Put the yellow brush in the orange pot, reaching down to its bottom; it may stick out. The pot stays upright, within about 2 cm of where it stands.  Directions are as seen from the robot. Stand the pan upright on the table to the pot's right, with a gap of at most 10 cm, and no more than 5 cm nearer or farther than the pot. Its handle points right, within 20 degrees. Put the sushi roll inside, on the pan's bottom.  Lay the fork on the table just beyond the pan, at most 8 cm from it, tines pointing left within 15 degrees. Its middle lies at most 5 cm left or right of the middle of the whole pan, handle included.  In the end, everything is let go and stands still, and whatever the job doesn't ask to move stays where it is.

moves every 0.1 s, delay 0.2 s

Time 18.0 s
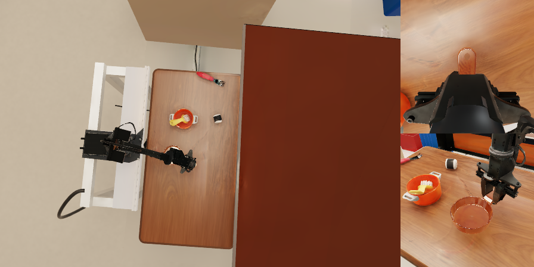C585 R482813246497600501547500588022

R494498496499519498490
R494498496499519498490
R494498496499519499490
R495499496498519499490
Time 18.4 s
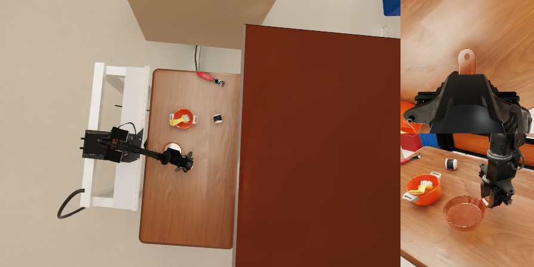C585 R480814246497600501569501572022

R495500497498519499490
R495500497499518499490
R495500496499518498490
R495501495498519498490
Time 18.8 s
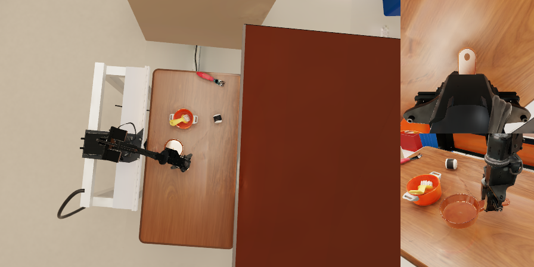C585 R477815247497600501586502550022

R495501496499519499490
R496502496499518499490
R497503496499518499490
R498503497499519499490
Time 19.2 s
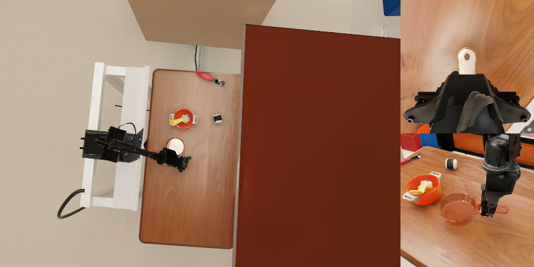C585 R476816247497600501597502525022

R498503496499519499490
R498505497499516499490
R498506497499514499490
R499505497499509500490
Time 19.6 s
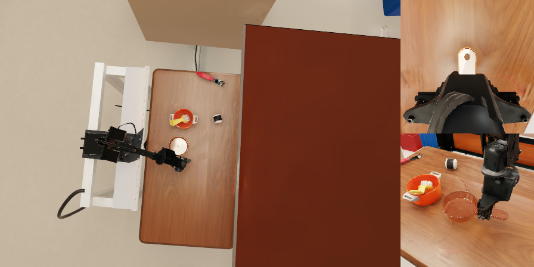C585 R475817246499600501600501502022

R499506497499504500490
R499507496
R499507497
R499504497500500500514
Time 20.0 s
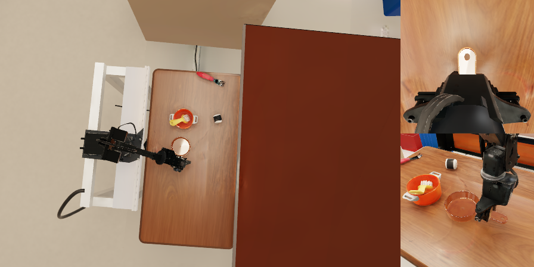C585 R475819246500600500600500491022

R499501497500501500514
R499500496499501500511
R499501496
R499500497
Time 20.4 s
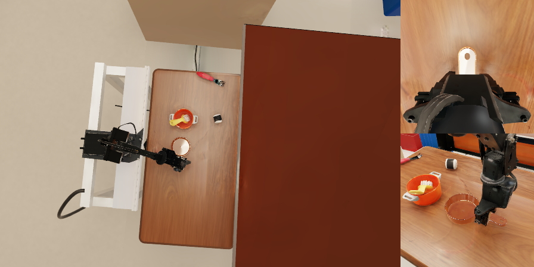C585 R475820246500600500600500491034

R499500497
R500500497
hold
hold
hold
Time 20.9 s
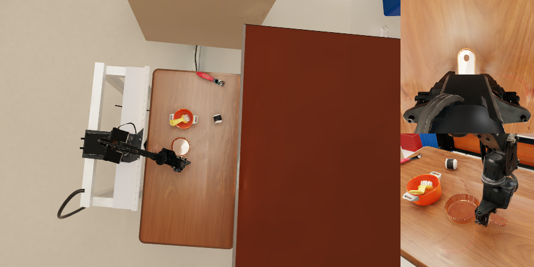C585 R475820246500600500600500491035

hold
R500489500
R500478500
R510470512500500500521
R521465523500499499521
R526476529500495499511
